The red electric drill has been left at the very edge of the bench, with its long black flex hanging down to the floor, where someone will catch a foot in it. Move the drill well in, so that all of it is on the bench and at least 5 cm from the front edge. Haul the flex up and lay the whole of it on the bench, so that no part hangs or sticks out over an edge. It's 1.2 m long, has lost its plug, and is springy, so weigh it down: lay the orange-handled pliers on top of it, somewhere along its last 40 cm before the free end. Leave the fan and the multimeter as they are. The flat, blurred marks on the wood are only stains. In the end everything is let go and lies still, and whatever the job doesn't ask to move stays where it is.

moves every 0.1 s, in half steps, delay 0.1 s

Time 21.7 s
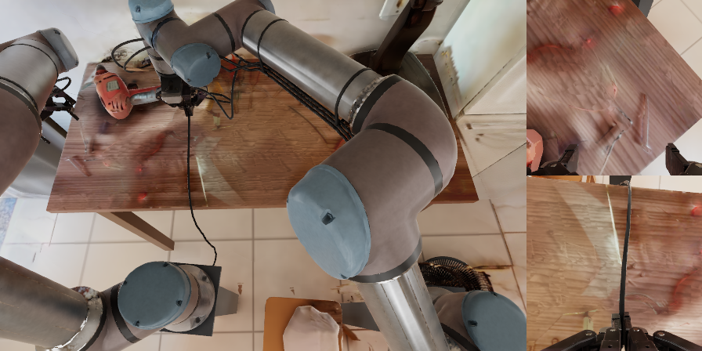C565 R443667378497600499401497489005 L356673361507600495438501421088

R568454717504464496495
R599472700507460493495
R626488685509456493495
R656514648513452491495
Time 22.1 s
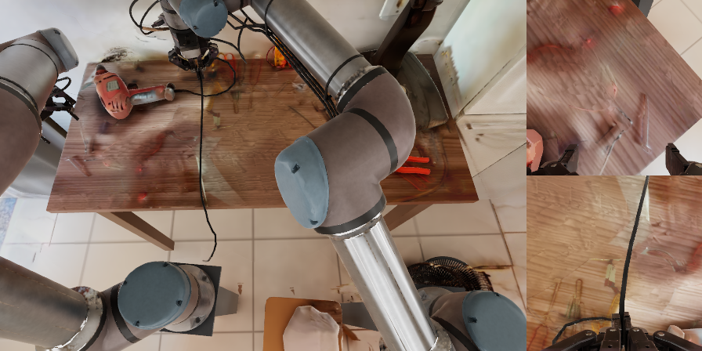C565 R450662404500600501403500475005 L356673361507600495438501421088

R680534616517450490495
R696556576519450490495
R707562545521452492495
R711574518523452492495
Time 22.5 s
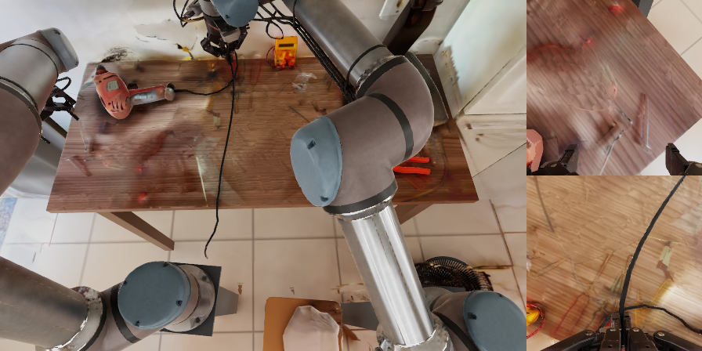C565 R473667421503600508412506454005 L356673361507600495438501421088

R711584502523454492495
R702600491521454492495
R694614486519456492495
R657626481514462495495
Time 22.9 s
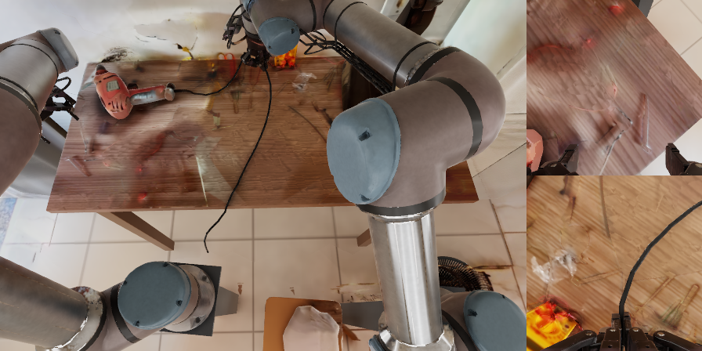C565 R495677421504599516421513440005 L356673361507600495438501421088

R625632480510466497495
R583618482506476499495
R549604487502484500495
R526572494502492500495
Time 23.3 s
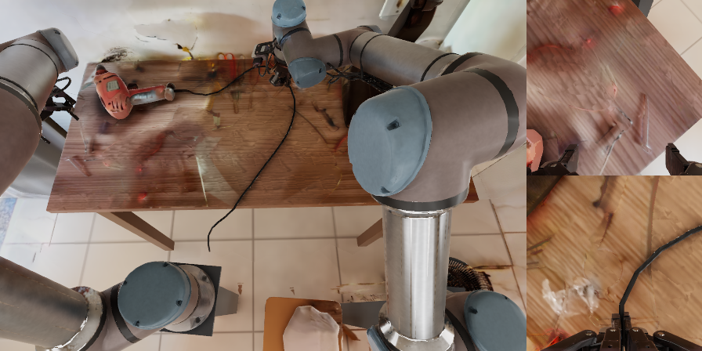C565 R511692419503598521431517430005 L356673361507600495438501421088

R514548497
R506526499
R504512500
R502504500
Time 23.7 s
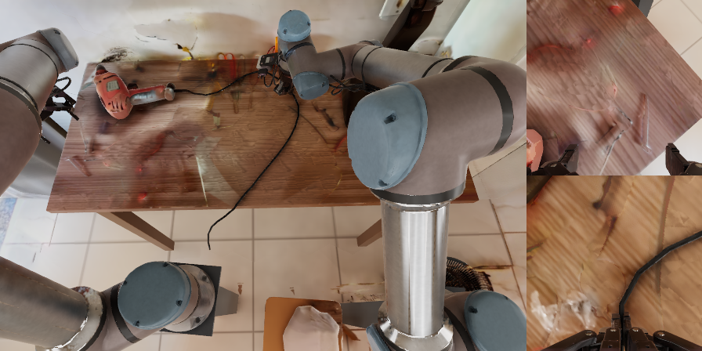C565 R513699418502598522432517428005 L356673361507600495438501421088

hold
hold
hold
hold
L520500496500508502460
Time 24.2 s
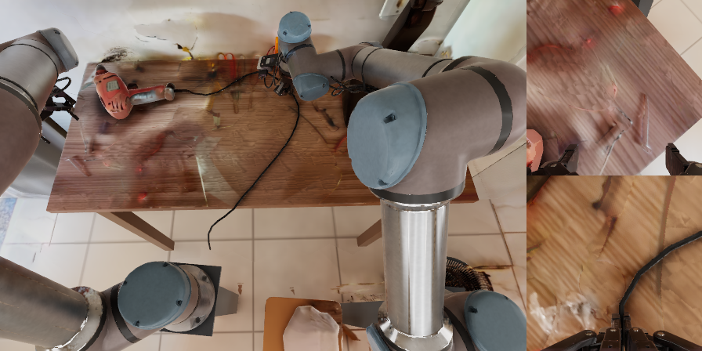C565 R513700418502598522432518428005 L356673361507600495438501421088

L541498492500516502460
L589496484502532502460
L626492476504544504490
L666492466506558503470
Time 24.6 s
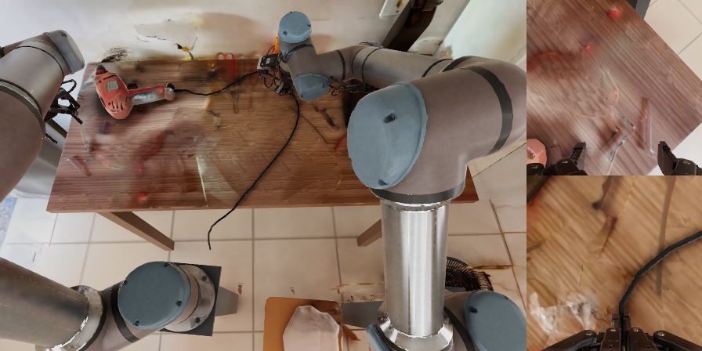C565 R514700418502598522432518428005 L360673360507600495434500425068

L691492460507568505485
L709492456509574505500
L716492452509578505500
L720494449506578503500
